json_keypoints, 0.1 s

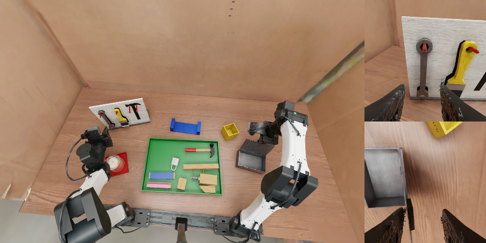R 400 -375 162, 12 -3 -99, 97 -19 12, 42. L 367 433 179, 94 28 -19, 29 -96 1, 43. Camera 62 10 881, 48 3 -87, 8 -100 1
{"right": {"points": [385.8, -371.1, 280.7, 369.9, -368.9, 157.8, 430.1, -380.4, 165.3]}, "left": {"points": [253.7, 399.4, 201.8, 375.7, 403.1, 179.3, 357.4, 463.5, 178.8]}}

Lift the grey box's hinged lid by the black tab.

{"right": {"points": [385.8, -371.1, 280.7, 370.1, -368.9, 157.8, 429.9, -380.3, 165.3]}, "left": {"points": [253.8, 399.3, 201.7, 375.9, 402.6, 179.1, 357.2, 464.0, 178.5]}}
